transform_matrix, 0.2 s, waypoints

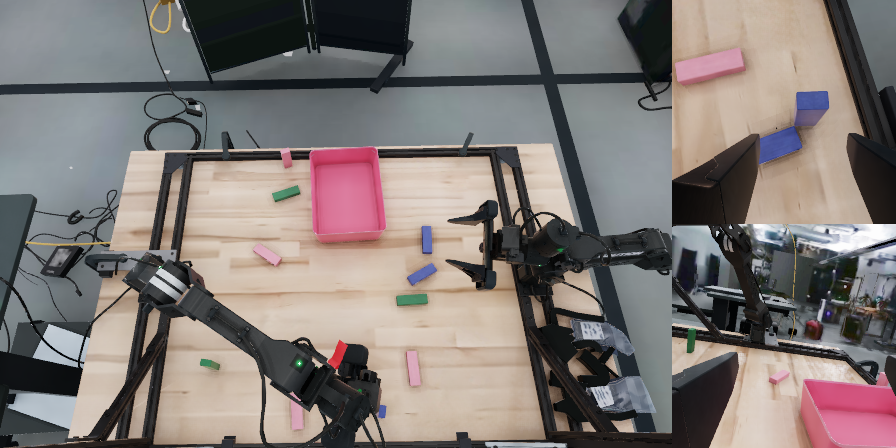R 17 -220 211, 12 99 8, 98 -13 17, 80. L -280 -30 116, -12 -54 -83, -98 21 0, 46. Camera -321 16 1036, 42 0 -91, -2 -100 -1
right matrix: -0.184 0.975 0.122 0.017 -0.061 -0.135 0.989 -0.220 0.981 0.174 0.084 0.211; gripper: 0.080
left matrix: -0.171 -0.978 -0.120 -0.280 -0.813 0.209 -0.543 -0.030 0.557 0.005 -0.831 0.116; gripper: 0.046

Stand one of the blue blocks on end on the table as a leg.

right matrix: -0.183 0.976 0.121 0.017 -0.061 -0.134 0.989 -0.220 0.981 0.174 0.084 0.211
left matrix: -0.162 -0.980 -0.115 -0.289 -0.814 0.199 -0.545 -0.041 0.557 0.005 -0.830 0.100; gripper: 0.045
